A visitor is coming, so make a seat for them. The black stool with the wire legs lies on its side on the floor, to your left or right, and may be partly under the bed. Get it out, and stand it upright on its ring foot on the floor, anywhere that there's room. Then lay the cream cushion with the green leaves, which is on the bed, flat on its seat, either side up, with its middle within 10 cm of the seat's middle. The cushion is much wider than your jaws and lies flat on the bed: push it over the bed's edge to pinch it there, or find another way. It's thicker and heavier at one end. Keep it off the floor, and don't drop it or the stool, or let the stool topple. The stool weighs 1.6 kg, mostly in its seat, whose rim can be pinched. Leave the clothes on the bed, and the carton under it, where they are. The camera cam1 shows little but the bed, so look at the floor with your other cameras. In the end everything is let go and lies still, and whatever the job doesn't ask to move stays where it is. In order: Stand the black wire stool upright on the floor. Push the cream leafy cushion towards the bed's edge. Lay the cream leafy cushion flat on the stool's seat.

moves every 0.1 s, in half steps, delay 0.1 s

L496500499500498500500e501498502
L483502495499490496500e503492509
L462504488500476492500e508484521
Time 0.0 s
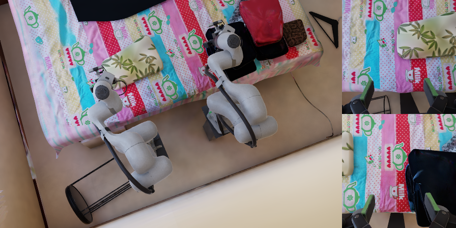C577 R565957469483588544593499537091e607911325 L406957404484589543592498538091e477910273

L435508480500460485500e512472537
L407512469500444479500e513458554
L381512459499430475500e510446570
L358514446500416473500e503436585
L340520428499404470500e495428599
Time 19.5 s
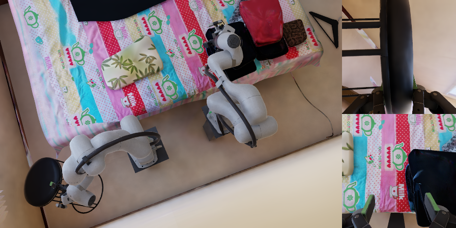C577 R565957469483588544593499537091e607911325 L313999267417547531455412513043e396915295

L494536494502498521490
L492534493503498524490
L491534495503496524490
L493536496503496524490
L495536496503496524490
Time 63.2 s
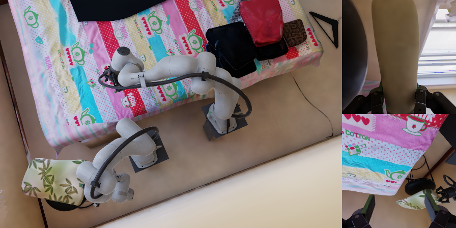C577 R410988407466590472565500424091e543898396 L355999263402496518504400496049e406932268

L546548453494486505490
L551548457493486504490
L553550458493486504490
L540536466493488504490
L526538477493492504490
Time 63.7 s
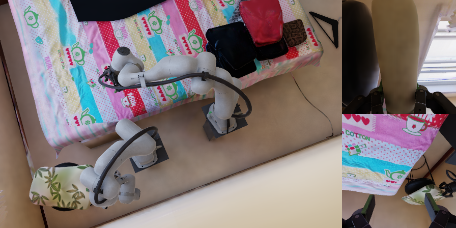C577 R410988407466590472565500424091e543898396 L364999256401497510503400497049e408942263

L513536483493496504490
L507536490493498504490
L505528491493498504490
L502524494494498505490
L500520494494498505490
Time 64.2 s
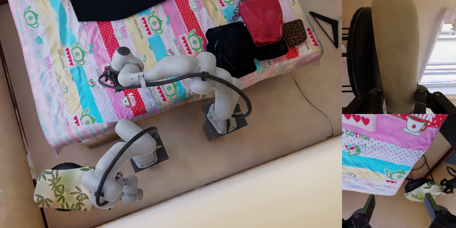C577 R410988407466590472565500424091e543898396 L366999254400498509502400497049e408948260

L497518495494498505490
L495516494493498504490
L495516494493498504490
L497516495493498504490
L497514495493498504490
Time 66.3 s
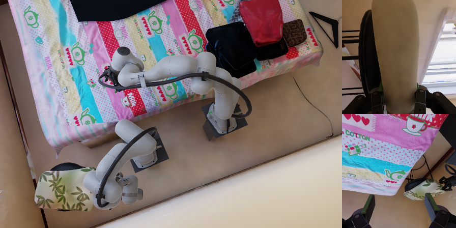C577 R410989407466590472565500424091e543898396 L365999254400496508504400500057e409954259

L501500502501500498534
L504502501499500498524
L504504501499500498514
L504504501
L504504501
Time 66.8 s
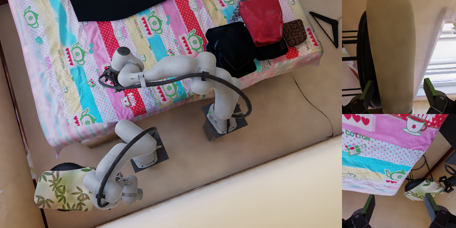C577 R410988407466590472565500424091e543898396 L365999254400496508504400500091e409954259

L504504501
L503504503
L503504503
L503504503
L504502501
L502502501
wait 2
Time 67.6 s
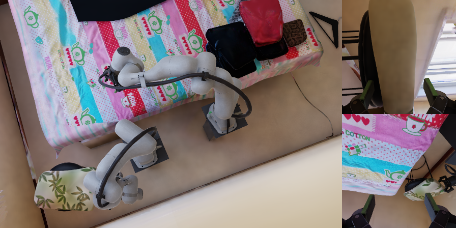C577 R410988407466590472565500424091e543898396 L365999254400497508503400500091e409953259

L510498501499502489500
L521498500498502479500
L536494498498502466500
L544488501499502456500
L547482502500500452500
L547476502501500448500
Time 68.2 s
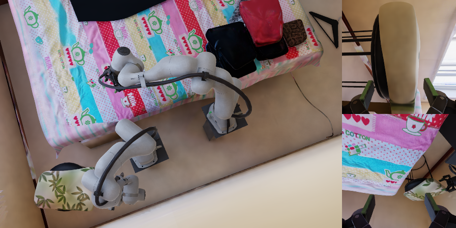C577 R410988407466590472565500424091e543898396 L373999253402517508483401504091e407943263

L537442503502500453500
L528408504503498457500
L515370507502498465500
L508342509503498470500
L503326509502498473500
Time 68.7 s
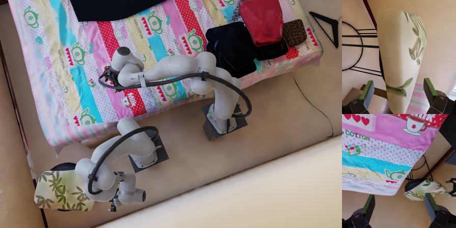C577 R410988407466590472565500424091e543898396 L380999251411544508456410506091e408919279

L501320511503496478500
L496360511504494489500
L494380513504494493500
L496398511504496493500
L496428507504498495500
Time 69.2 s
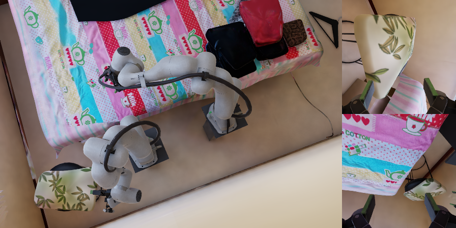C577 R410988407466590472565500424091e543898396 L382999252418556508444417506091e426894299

L489446501
L489466501
L492484500
L495492496
L494494494
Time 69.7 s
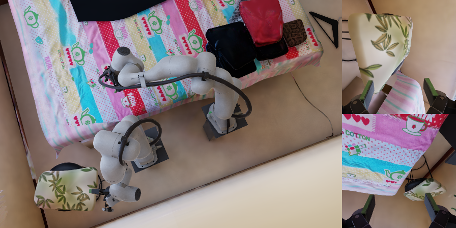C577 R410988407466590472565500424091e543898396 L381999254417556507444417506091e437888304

L494494492
L495494490
L497494491
L499496491
L499498496
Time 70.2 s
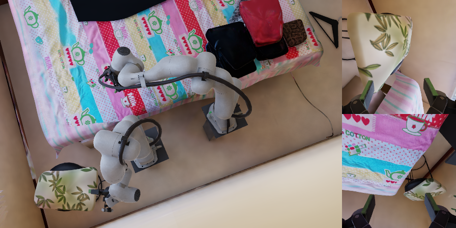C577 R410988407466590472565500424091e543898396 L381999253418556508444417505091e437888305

hold
hold
hold
hold
hold
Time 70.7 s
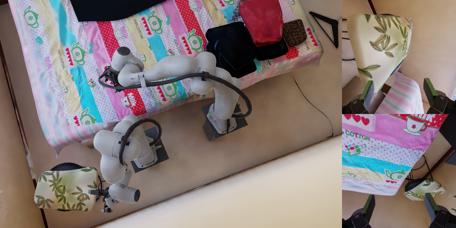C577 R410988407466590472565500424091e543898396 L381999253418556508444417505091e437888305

hold
hold
hold
hold
hold
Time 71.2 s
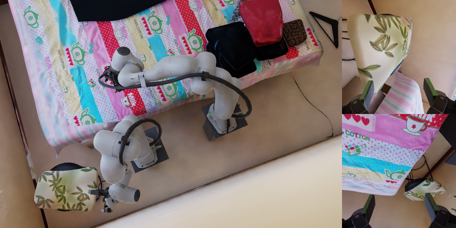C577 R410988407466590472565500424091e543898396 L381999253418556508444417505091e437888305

hold
hold
hold
hold
hold
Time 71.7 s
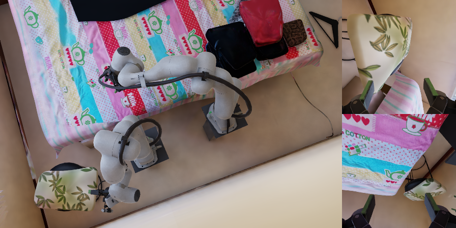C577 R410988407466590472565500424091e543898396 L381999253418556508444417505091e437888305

done
